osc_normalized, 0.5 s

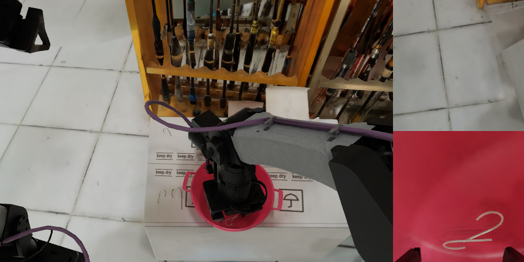R 188 -45 31, -12 -6 -99, 49 -87 -1, 44. L 275 362 312, 48 2 -88, 2 -100 -2, 90. Camera -73 -47 676, 56 16 -82, 27 -96 0

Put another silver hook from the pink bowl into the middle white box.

[-0.027, -0.019, -0.083, -0.059, 0.044, 0.009, 0.03, 0.000, 0.000, 0.000, 0.000, 0.000, 0.000, -1.00]
